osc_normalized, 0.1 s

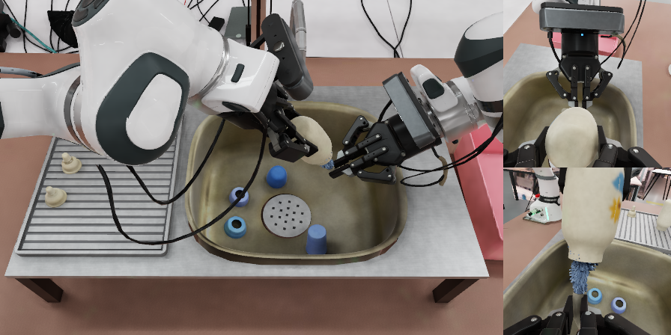R 408 -133 268, -19 83 -53, 95 30 12, 12. L 396 -66 376, 14 -64 -75, -98 -22 0, 54. Camera -1 7 873, 56 1 -83, 2 -100 0

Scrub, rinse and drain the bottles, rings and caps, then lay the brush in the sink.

[-0.005, 0.024, 0.041, -0.003, -0.004, 0.002, 1.00, 0.000, 0.000, 0.000, 0.000, 0.000, 0.000, 0.65]
